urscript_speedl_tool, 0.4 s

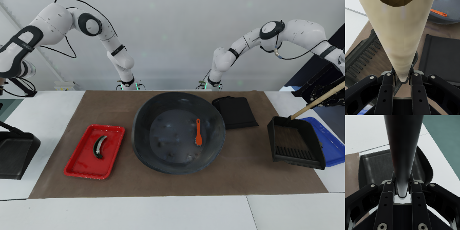R -879 526 347, -24 66 -72, -95 -2 30, 21. L 717 472 414, -62 74 -26, -42 -3 91, 21. Camera 803, 2 81 58, 100 -3 0

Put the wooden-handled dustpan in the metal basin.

speedl(in_tool([-0.066, 0.091, -0.041, 0.04, 0.00, -0.03]), a=5) # right
rq_move(255) # right
speedl(in_tool([0.000, 0.000, 0.000, 0.00, 0.00, 0.00]), a=5) # left
rq_move(255) # left
